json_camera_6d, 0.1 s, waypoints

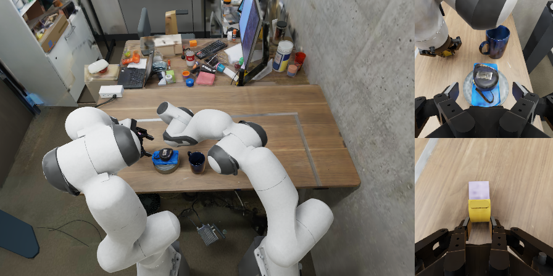R -76 -10 1382, 40 39 83, 39 75 -54, 29. L -270 42 1174, 71 37 60, 5 82 -57, 85. Camera 1152, -1 -57 -82
{"right": {"position": [-0.076, -0.010, 1.382], "rotation": [0.832, -0.536, -0.145, 0.390, 0.749, -0.535], "gripper": 0.029}, "left": {"position": [-0.270, 0.042, 1.174], "rotation": [0.698, -0.433, -0.570, 0.049, 0.823, -0.566], "gripper": 0.085}}

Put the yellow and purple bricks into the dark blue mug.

{"right": {"position": [-0.076, -0.010, 1.383], "rotation": [0.832, -0.535, -0.147, 0.389, 0.752, -0.532], "gripper": 0.000}, "left": {"position": [-0.282, 0.036, 1.164], "rotation": [0.698, -0.432, -0.571, 0.040, 0.820, -0.571], "gripper": 0.085}}
